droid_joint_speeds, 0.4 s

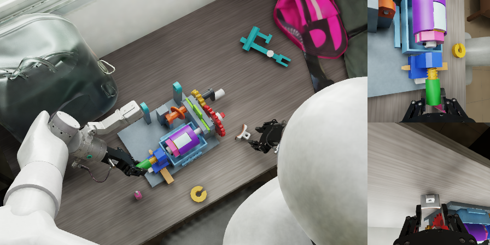R joints 51 60 -117 -120 -102 -6 43, 254 -153 57, 45 24 -86, -48 88 0, 35. L joints -72 34 122 -59 -56 10 -65, 339 159 74, -41 -48 -78, -87 -5 49, 24. Camera 52 198 1220, 27 -16 -95, -51 -86 0

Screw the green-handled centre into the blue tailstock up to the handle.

[0.00, 0.00, 0.00, 0.00, 0.00, 0.00, 0.00, 0.50, 0.07, -0.14, 0.00, 0.26, -0.06, 0.00, -0.22, 1.00]
